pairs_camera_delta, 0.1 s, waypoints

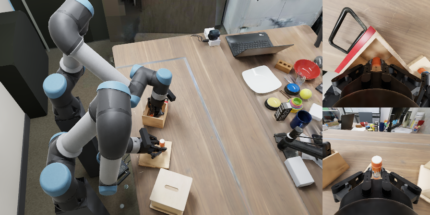R 4 193 1292, 78 12 62, 32 77 -55, 26. L -44 42 1413, -21 67 71, 53 69 -49, 25. Camera 1220, 0 -58 -82

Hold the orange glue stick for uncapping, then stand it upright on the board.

R: position x=+0 y=+0 z=+0 rotation rx=-0.1 ry=+0.5 rz=-0.5 grip=-25 | L: position x=-1 y=+2 z=+2 rotation rx=-0.6 ry=-1.1 rz=-0.1 grip=-25
